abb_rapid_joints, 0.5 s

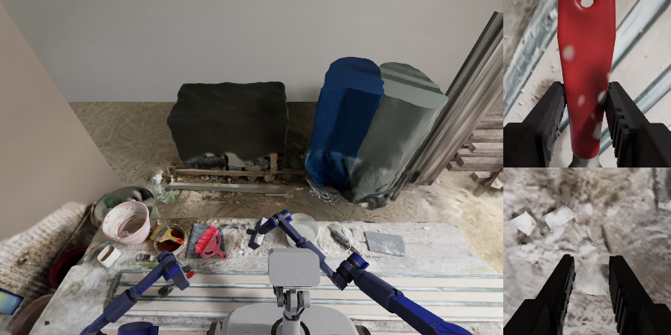R joints -15 109 53 -40 26 67 -35, 563 115 71, 17 37 -92, 94 -33 4, 20. L joints 37 49 -49 -113 -48 98 7, 341 445 85, 3 -4 -100, -81 -59 0, 22. Camera -50 74 1318, 68 3 -74, 3 -100 -2
T_ROB_R: MoveAbsJ [-14.8,109.2,53.5,-40.2,26.3,67.4,-35.4], vmax, fine, tool0;
T_ROB_R: g_MoveTo 19.7;
T_ROB_L: MoveAbsJ [37.4,48.8,-49.0,-113.4,-47.6,97.9,7.0], vmax, fine, tool0;
T_ROB_L: g_MoveTo 22.3;

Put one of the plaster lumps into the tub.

T_ROB_R: MoveAbsJ [-11.9,98.1,48.1,-63.8,25.1,89.3,-28.5], vmax, fine, tool0;
T_ROB_R: g_MoveTo 0.0;
T_ROB_L: g_MoveTo 0.0;
